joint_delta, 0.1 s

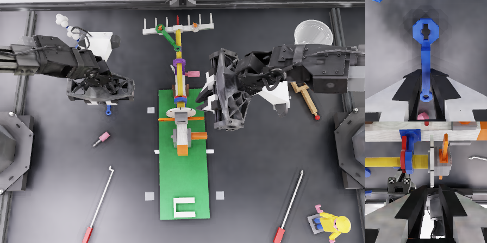R joints -14 -3 28 15 31 154, 71 -36 171, -1 58 -82, -100 -3 -1, 12. L joints 25 8 38 0 46 -63, 125 188 30, -1 2 -100, -2 -100 -2, 7. Camera -156 -7 800, 29 1 -96, -1 -100 -1

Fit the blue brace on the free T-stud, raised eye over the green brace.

R500500500500500500501 L499461484499538498493
